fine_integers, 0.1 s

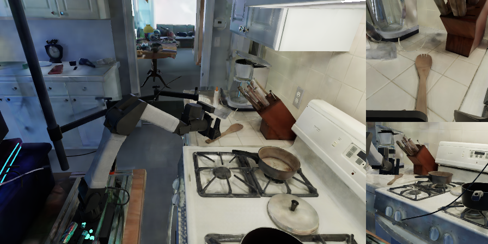R 489 362 67, 78 56 -28, 59 -81 0, 74. Camera 300 -488 602, 4 87 -49, 100 -4 1
48855,36238,6662,-21492,-6975,-16067,7400

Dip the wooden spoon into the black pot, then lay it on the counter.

48792,36281,6858,-21473,-6991,-16096,7400
